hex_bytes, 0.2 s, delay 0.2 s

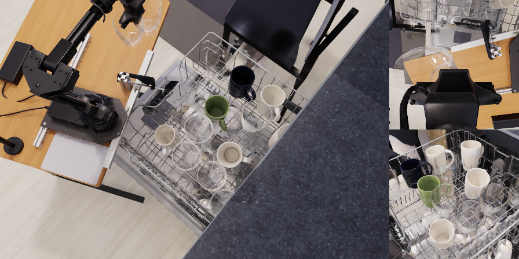R -163 750 553, 4 100 7, -53 8 -84, 4. Camera 1118, 0 95 30, 100 0 0

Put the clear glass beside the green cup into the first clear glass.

75180C8018058017FDFFF
